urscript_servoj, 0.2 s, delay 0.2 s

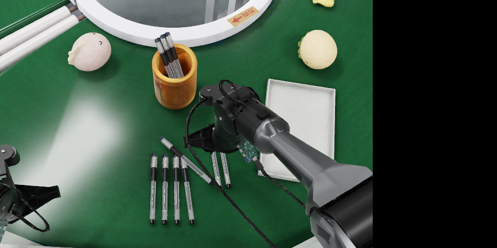R joints 29 116 -82 -3 54 25, 362 -97 47, 13 1 -99, -13 99 0, 46. L joints -14 75 -36 13 46 -38, 227 286 76, 23 12 -97, -30 95 5, 9. Camera 7 -9 850, 45 -1 -89, 0 -100 2
servoj([0.5032, 2.0182, -1.4258, -0.0444, 0.9376, 0.4297]) # right
rq_move(114) # right
servoj([-0.2463, 1.3088, -0.6282, 0.2306, 0.8013, -0.6582]) # left
rq_move(227) # left

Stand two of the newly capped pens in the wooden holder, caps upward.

servoj([0.4804, 2.1203, -1.5807, 0.0119, 1.0782, 0.3681]) # right
rq_move(112) # right
